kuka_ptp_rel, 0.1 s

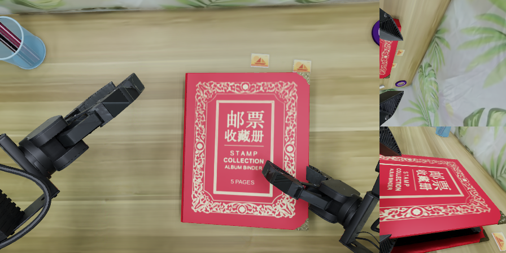R joints 37 -25 -18 -131 -89 60 -14, 272 -157 81, 46 62 -64, -3 -71 -71, 105. L joints 14 36 6 -139 116 38 42, 398 106 261, 66 -60 -45, -2 -61 79, 80. Camera 308 -8 720, 6 4 -100, 0 -100 -4

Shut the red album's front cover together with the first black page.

R: PTP_REL {A1 -0.01, A2 0.01, A3 0.17, A4 0.19, A5 0.47, A6 -0.13, A7 0.37}
R: GRIP(105.3)
L: GRIP(79.8)
